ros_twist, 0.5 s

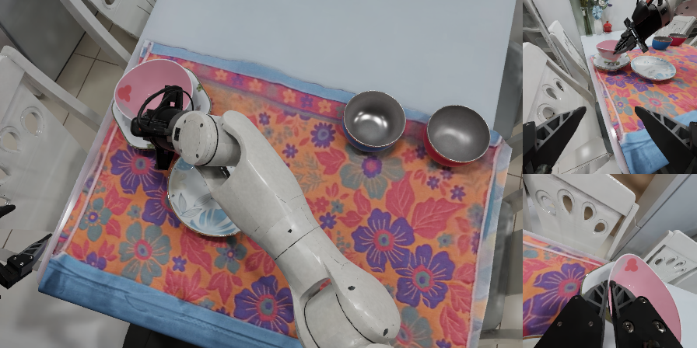R 488 288 100, 23 73 -64, 90 9 43, 3. L 243 412 124, 75 -28 -60, -36 -93 -1, 82. Camera 164 -27 942, 32 9 -94, 26 -96 0

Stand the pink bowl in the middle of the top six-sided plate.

right_twist: {linear: {x: -0.003, y: -0.001, z: -0.023}, angular: {x: -0.01, y: 0.01, z: 0.00}}
right_gripper: {position: 0.000}
left_twist: {linear: {x: 0.000, y: 0.000, z: 0.000}, angular: {x: 0.00, y: 0.00, z: 0.00}}
left_gripper: {position: 0.082}
